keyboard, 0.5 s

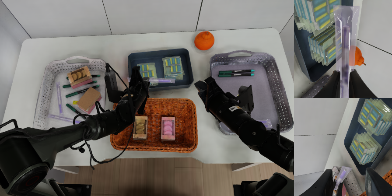R 132 628 299, -39 48 78, 32 87 -38, 32. L -43 688 360, 27 56 78, -4 -80 59, 8. Camera 864, -5 92 40, 100 6 0

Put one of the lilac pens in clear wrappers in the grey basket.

R> a21 f6 w21 k3 e7 j3 L> d31 r8 w9 i3 q4 l2 x8
